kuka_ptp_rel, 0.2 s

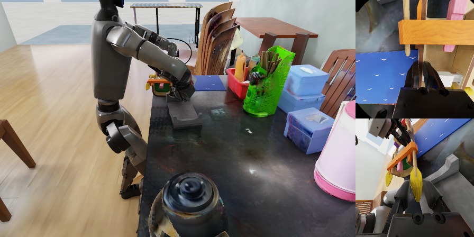R joints -62 -55 93 8 93 2 35, 233 -18 68, 8 91 -41, 67 -36 -65, 25. L joints -68 55 -77 21 -5 0 -65, 279 146 58, -9 -20 -98, -91 42 0, 8. Camera -124 -886 519, 33 78 -54, 92 -39 0

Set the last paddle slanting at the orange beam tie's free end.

R: PTP_REL {A1 -0.31, A2 1.30, A3 -0.22, A4 1.00, A5 0.23, A6 0.43, A7 -0.32}
R: GRIP(0.0)
L: GRIP(0.0)
